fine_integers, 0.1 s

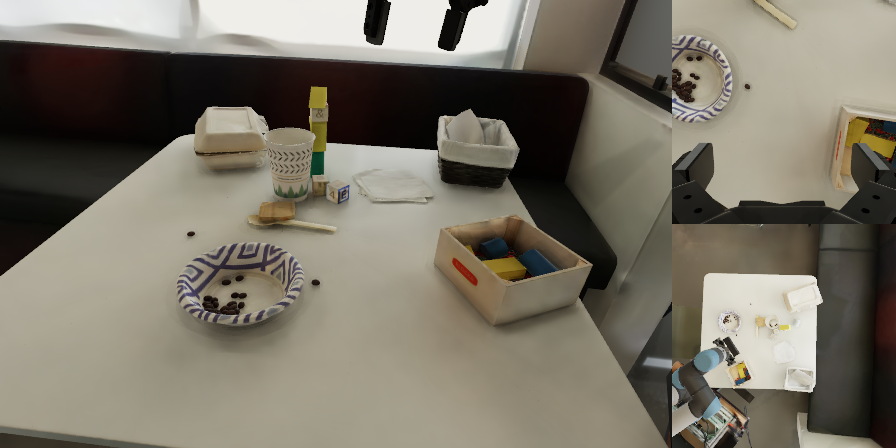R 402 -33 299, 11 5 -99, -49 -87 -10, 85. Camera 226 386 355, 45 -72 -52, -84 -54 3
40176,-3274,29916,-29591,7790,-1382,8494

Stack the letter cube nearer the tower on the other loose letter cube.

48078,-8457,23806,-29581,3454,-3211,8493
